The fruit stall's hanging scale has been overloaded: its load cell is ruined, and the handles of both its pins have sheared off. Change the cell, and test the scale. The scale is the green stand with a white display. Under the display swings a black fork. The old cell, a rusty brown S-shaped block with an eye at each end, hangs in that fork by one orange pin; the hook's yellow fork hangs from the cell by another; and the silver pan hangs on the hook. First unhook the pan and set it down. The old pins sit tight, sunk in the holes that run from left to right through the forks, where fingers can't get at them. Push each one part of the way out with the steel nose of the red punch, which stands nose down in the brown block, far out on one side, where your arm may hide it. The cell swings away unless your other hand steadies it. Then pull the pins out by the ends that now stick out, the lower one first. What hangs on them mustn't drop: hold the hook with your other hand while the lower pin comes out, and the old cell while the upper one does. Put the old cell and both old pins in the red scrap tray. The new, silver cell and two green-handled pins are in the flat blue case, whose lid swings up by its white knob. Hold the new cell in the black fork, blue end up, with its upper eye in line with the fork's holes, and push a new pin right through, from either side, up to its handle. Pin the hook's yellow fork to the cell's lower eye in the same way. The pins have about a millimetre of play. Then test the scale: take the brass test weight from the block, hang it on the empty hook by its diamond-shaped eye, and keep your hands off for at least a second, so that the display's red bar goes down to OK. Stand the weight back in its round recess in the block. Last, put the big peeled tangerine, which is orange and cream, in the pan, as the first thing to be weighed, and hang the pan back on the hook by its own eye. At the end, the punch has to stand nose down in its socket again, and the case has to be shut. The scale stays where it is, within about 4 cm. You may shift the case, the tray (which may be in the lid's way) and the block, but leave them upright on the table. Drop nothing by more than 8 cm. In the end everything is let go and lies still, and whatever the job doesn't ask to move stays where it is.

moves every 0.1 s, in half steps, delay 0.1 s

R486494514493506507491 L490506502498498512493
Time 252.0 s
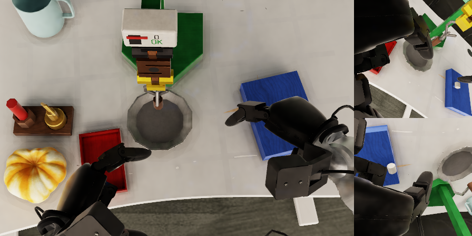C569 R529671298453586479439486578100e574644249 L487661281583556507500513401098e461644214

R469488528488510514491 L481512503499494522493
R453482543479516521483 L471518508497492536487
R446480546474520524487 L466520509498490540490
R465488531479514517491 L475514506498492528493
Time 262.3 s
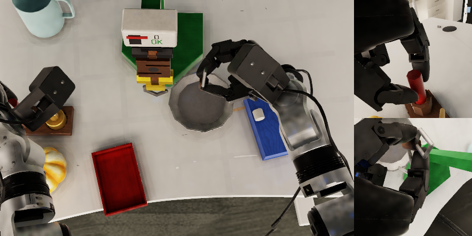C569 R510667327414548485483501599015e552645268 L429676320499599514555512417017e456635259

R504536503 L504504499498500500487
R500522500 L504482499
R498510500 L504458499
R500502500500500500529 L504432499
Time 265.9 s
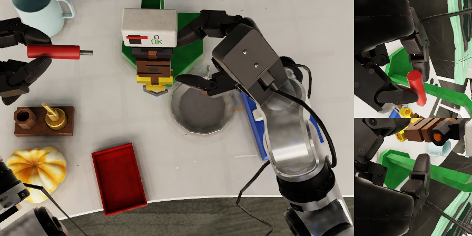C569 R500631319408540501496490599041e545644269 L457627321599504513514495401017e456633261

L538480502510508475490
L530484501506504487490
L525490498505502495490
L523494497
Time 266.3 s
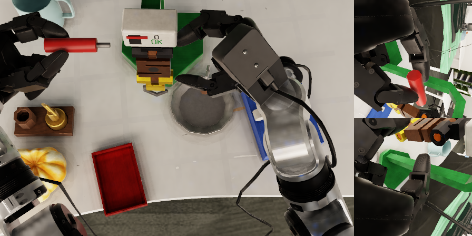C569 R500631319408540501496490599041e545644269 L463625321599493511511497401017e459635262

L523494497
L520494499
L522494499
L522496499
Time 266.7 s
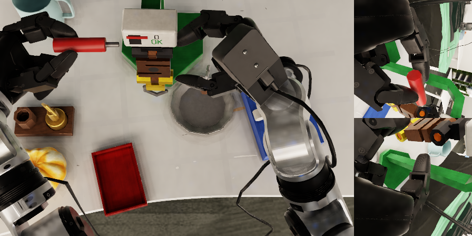C569 R500631319408540501496490599041e545644269 L465624321599492511511498401017e461636261

L516496498
L510498498
L506498499
L506498499
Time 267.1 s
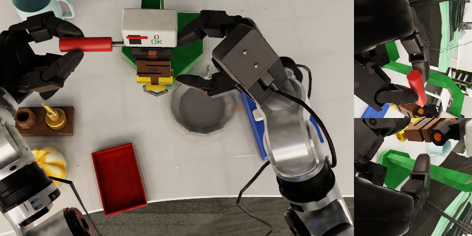C569 R500631319408540501496490599041e545644269 L467624321599492511511498401017e462637261

L506498499
L506498499
L504498499
hold
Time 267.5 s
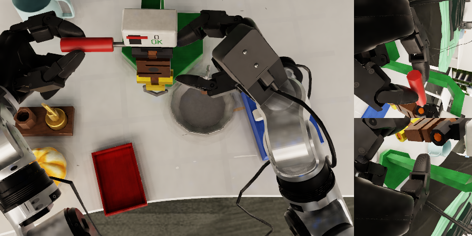C569 R500631319408540501496490599041e545644269 L467624321599493510510498401017e462637261

hold
hold
hold
R488504500498500502496 L500500498
R480508499 L499502496500502500490
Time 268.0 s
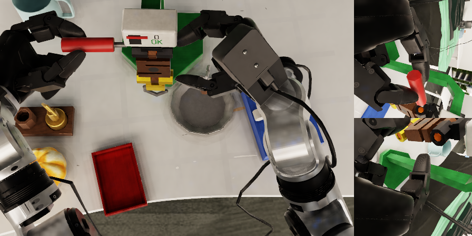C569 R500631319408539500496490599041e544644269 L468624321599493510510499401017e462637261

R474512498 L499500494500504502490
R484508500 L499500496
R486506500
R488504500
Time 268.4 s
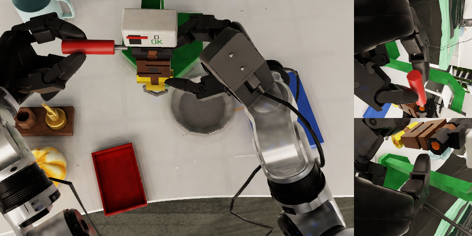C569 R496633319408539500496491600041e542644268 L468624320599493508508499400017e462637261

R484506500
R484506500
R482506497
R488504498
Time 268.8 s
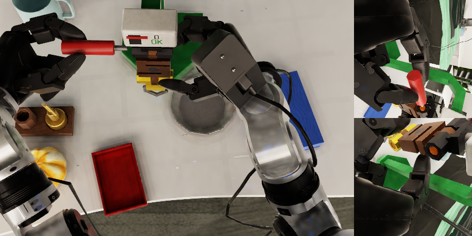C569 R494634319408539500496491600041e541644268 L468624320599493508508498400017e462637261

R492502499500500502460
R498502500500500502460
R498500500500500502472
R498498500500500500487
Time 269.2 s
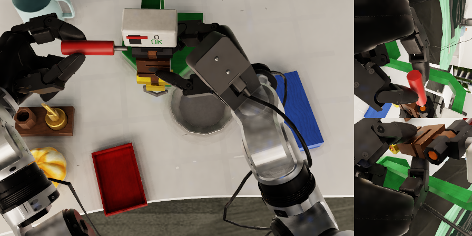C569 R493634319408539500496491600017e540644267 L467624320599494508508498400017e462637261

R498500500498500500486
R498500500500500500486
hold
hold
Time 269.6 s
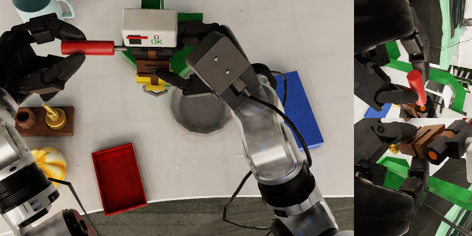C569 R493634319408539500497491600017e540644267 L467624320599494508508498400017e462637261

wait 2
L502500498
L504500499
L509500497
L510502498
L510504498
L509502495
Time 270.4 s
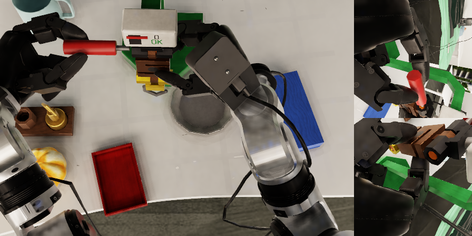C569 R493634319408539500497491600017e540644267 L469624320599494508508499400017e462637261

L506506499
L506508501
L505506505
L505502505
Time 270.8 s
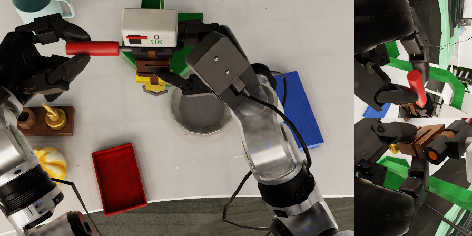C569 R493634319408539500497491600017e540644267 L469624320599494508508499400017e463638260

L510502502
L516504498
L523504497
L527504498
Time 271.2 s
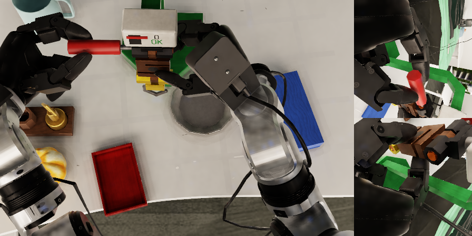C569 R493634319408539500497491600017e540644267 L471624320599493509509499400017e464638260

L525502498
L525502498
L518504499
L512504498
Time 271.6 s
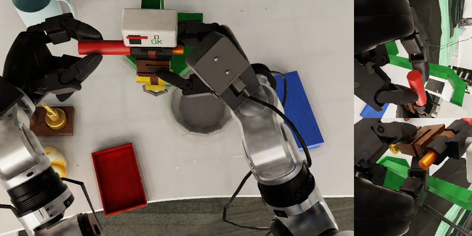C569 R493634319408539501497491600017e540644267 L473624320599494509509499400017e465639260

L494504499
L478504501
L463504502
L453502501
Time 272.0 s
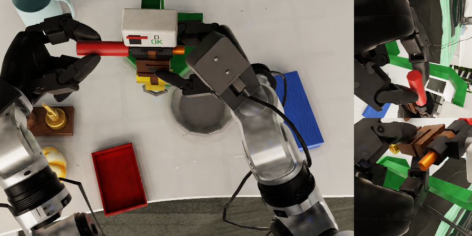C569 R493634319408539500497491600017e540644267 L470624320600495508508498400017e464638260

L469528501
L486552502
L498564502
L500562500
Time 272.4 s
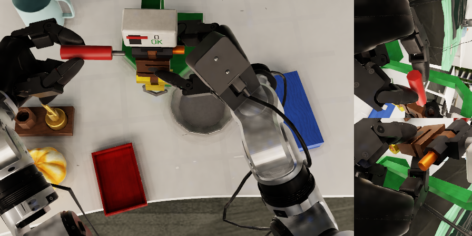C569 R493634319408539500497491600017e540644267 L466631320600495508508498400017e461637260

L500552498498500498490
L502532498
L502526498
L502526500
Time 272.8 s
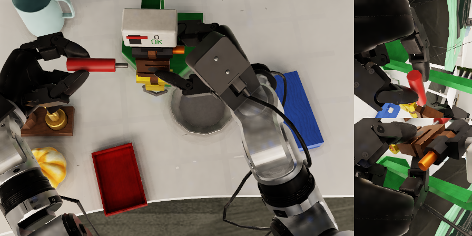C569 R493634319408539500497491600017e540644267 L467637320600495508508498400017e461637260

L502528500
L502524500
L502518500
L502516500
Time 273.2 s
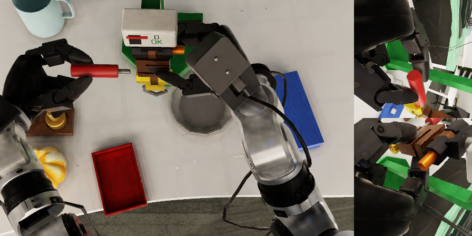C569 R493634319408539500497491600017e540644267 L467641320600494508507497400017e461637260

L502518500498500500490
L502514502
L500510502
L500506500
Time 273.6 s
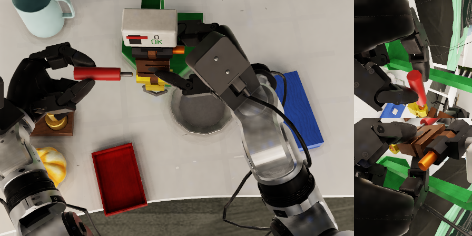C569 R493634319408539500497491600017e540644267 L467643320600493507507497400017e461637260

hold
hold
hold
L502504498
L505506497
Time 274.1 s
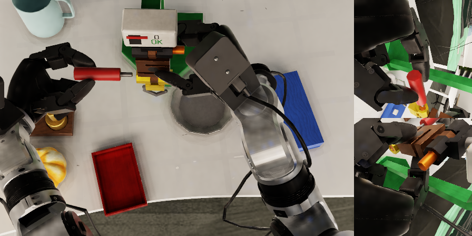C569 R493634319408539500497491600017e540644267 L467644320600494507507497400017e462637260

L509504497
L512502500
L510500498
L507498495
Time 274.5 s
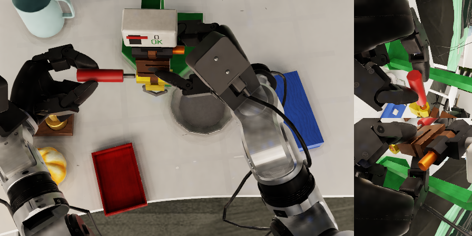C569 R493634319408539500497491600017e540644267 L469644320599494508508497400017e462638259

L504502499
L506504503
L505502505
L505498505
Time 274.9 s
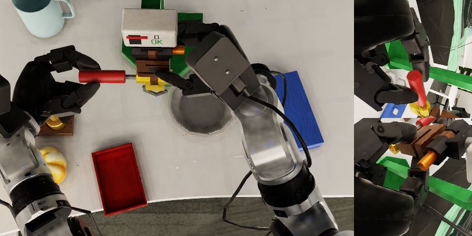C569 R493634319408539500497491600017e540644267 L469644320599494508508497400017e463639259

L510496502
L516500498
L521500497
L525500498
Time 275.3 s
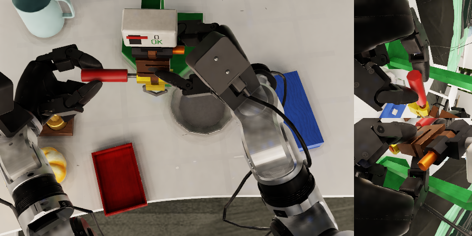C569 R493634319408539500497491600017e540644267 L471644320599494509509497400017e464640258

L525500498
L524500500
L516500498
L510500500
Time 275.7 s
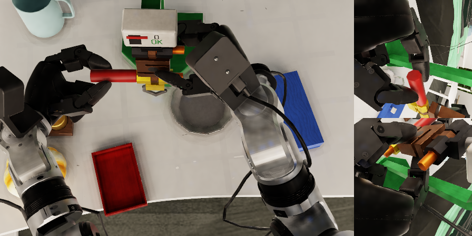C569 R493634319408539501497491600017e540644267 L473644320599494509509497400017e466641258

L496500499
L486502500
L478502501
L478500501
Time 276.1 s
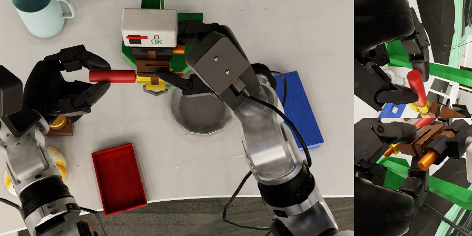C569 R493634319408539501497491600017e540644267 L472644320600495507507497400017e465640258

L480500501
L482500501
L482498501
L482498499
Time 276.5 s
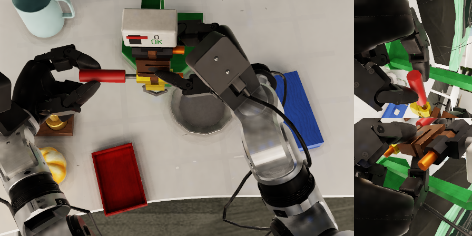C569 R493634319408539500497491600017e540644267 L468645320600495508507496400017e462638260

L486496500
L490496500
L496496501
L498496502
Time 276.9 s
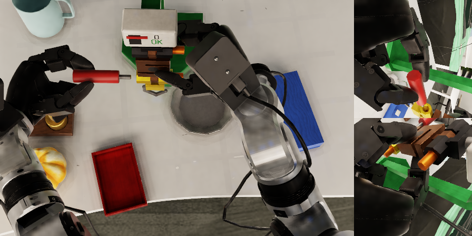C569 R493634319408539500497491600017e540644267 L467645320600495507507496400017e461637260

L498496500
L498496500
L498494500
L498496500
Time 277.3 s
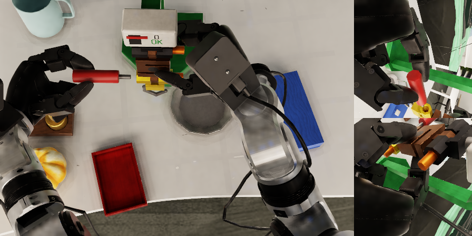C569 R493634319408539500497491600017e540644267 L466645320600494508507496400017e461637260

hold
hold
hold
R500500500500500500526 L471500502500500502490
R500498500500500500526 L443500501499498506490
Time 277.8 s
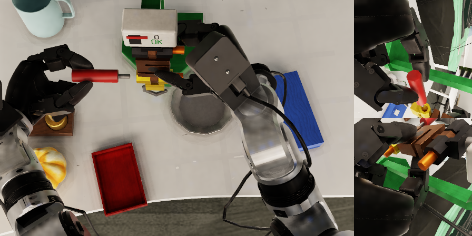C569 R493634319408539500497491600017e540644267 L465644320600495507507497400017e459634261

R500500500500500500520 L431508500495494519490
R500500500500500500513 L443520491489492531490
R522500499500500500509 L461524490488494539490
R543500498500500500507 L468516495489492543490
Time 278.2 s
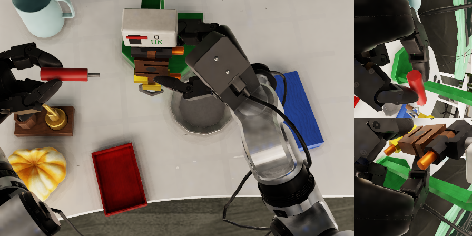C569 R493634319408539500496491599031e541645267 L453644320599510512513496401017e452627263

R557502497501504496500 L476512496489492545490
R557506497501508492500 L476506496491490547490
R543514494505512483500 L478500501491490545490
R531520497508516475500 L474504498491488545490
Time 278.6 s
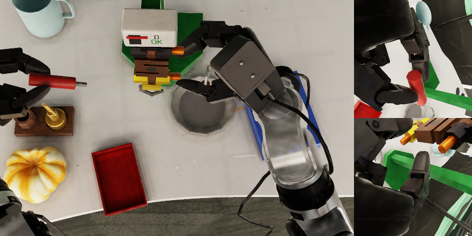C569 R502635318410543503498490599032e546646266 L449646319592535515518494402017e451631258

R521524497508518473496 L470506497491488547490
R516522498508516475500 L470508495491488547490
R514516500505512483500 L470508495491488547490
R510508502502508490500 L470508495491488547490
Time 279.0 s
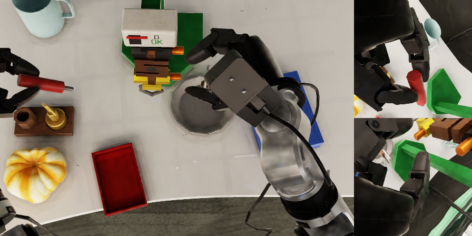C569 R504639317417555511504485599032e548646266 L445647318579559518526495403017e450632255

R508504501 L470508495491488547490
R508502503 L468508495491486547490
R508500503 L468508495491486547490
R508502503 L466508495491486547490
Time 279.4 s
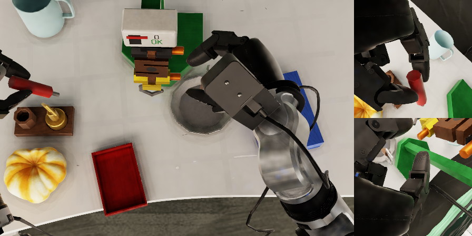C569 R505639317418556512504485599032e548646266 L441648318560578518532498405017e449633253

R506502503 L466508495491486547490
R504502503 L465508493491486547490
L463506492491486547490
L463506492491484547490
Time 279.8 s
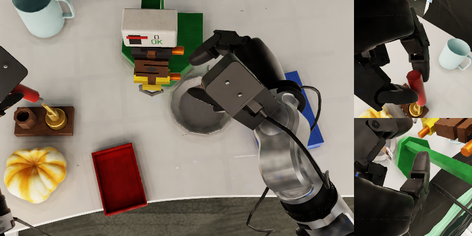C569 R505639317418556513505485599032e548646266 L437649317537592516537502407017e448632252

L462510494493484547490
L462516496493484547490
L465534507494488538490
L467548515496490528490
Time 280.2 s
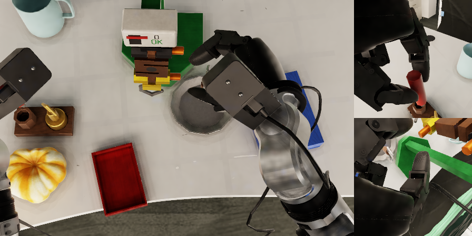C569 R505639317419556513506485599032e548646266 L433652317512598514541508409017e448633252

L473554516495492517490
L480546513496494514490
L483536505498494510490
L488530502499496506490
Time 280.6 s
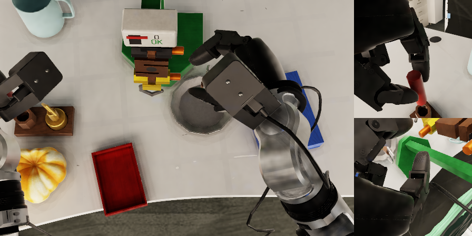C569 R505639317419556513506485599032e548646266 L431660320505599512543509410017e450633254

L490526500
L490524500
L492520501
L494518501
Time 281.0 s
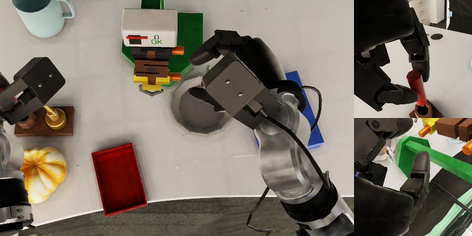C569 R505639317419556513506485599032e548646266 L430664320504599512543509410017e451633255

L494516501
L494516501
L494510501
L496506501
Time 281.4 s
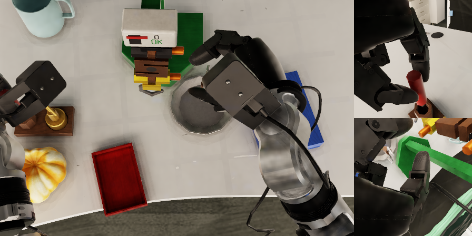C569 R505639317419556513506485599032e548646266 L429666320503599512543509410017e451633255

hold
hold
hold
L499502496
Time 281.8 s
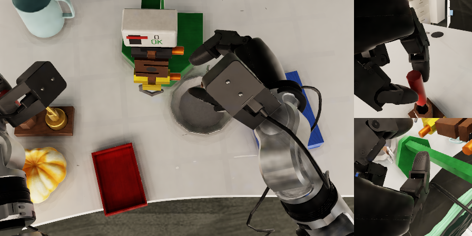C569 R505639317419556513506485599032e548646266 L430667320503599512543509410017e452634255

L500504490
L500506490
L499510496
L498512498
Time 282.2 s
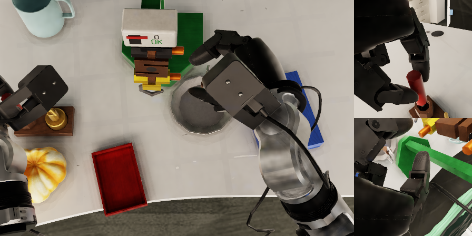C569 R505639317419556513506485599032e548646266 L430668319503599512543510410017e452634255

L496516497
L496514497
L496518497
L498514500
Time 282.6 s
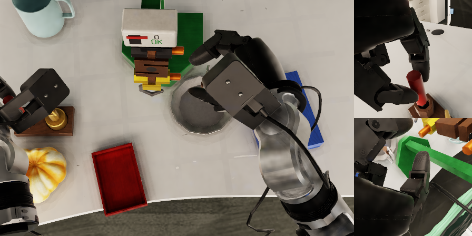C569 R505639317419556513506485599032e548646266 L430670319503599512543510410017e452635255

L498516500
L498512500
L498512500
L498512500
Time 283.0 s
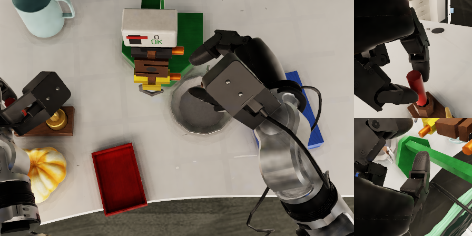C569 R505639317419556513506485599032e548646266 L430672319502599512543510410017e453635255

L500512500
L500514500
L500518500
L498518498
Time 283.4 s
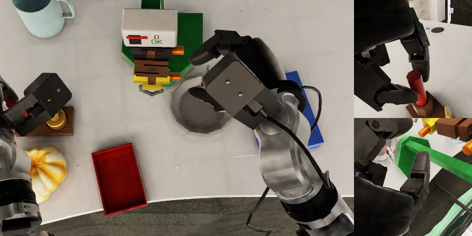C569 R505639317419556513506485599032e548646266 L430674319502599512543510410017e453634256

L498512498
L498506498
L500504498
L500504498
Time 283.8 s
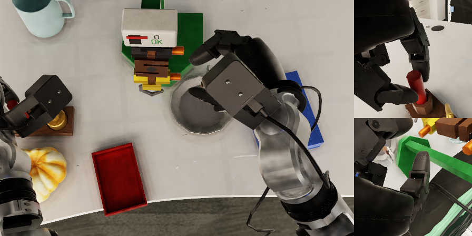C569 R505639317419556513506485599032e548646266 L429675319502599512543510410017e453634257

hold
hold
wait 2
L500500498500500502526
L500500498500500502526
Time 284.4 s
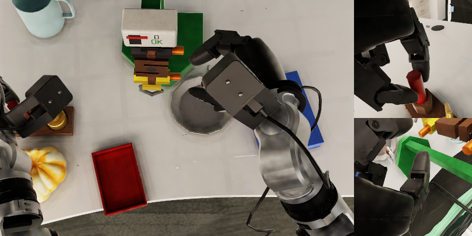C569 R505639317419556513506485599032e548646266 L429675319502599512543510410017e453634257

L500500500500500502520
L500498502500500500514
L500472500500500500510
L500444500500500500508
